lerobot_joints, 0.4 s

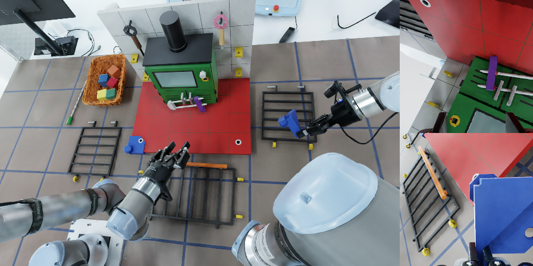R joints 52 -76 99 -71 -63 -95, 450 -404 187, -21 73 -65, 64 -41 -66, 8. L joints -128 -106 -143 45 106 147, 392 1 221, 87 -32 -38, 15 89 -42, 63. Camera 160 -198 895, 37 18 -91, 7 -98 -16
{"right_j1.pos": 51.8, "right_j2.pos": -75.7, "right_j3.pos": 99.3, "right_j4.pos": -71.3, "right_j5.pos": -63.2, "right_j6.pos": -95.0, "right_grip.pos": 10, "left_j1.pos": -127.6, "left_j2.pos": -106.1, "left_j3.pos": -142.6, "left_j4.pos": 45.2, "left_j5.pos": 105.7, "left_j6.pos": 147.1, "left_grip.pos": 71}

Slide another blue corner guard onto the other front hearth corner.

{"right_j1.pos": 66.8, "right_j2.pos": -70.4, "right_j3.pos": 91.1, "right_j4.pos": -52.0, "right_j5.pos": -63.0, "right_j6.pos": -114.3, "right_grip.pos": 0, "left_j1.pos": -121.4, "left_j2.pos": -118.0, "left_j3.pos": -136.9, "left_j4.pos": 68.0, "left_j5.pos": 72.7, "left_j6.pos": 175.8, "left_grip.pos": 71}
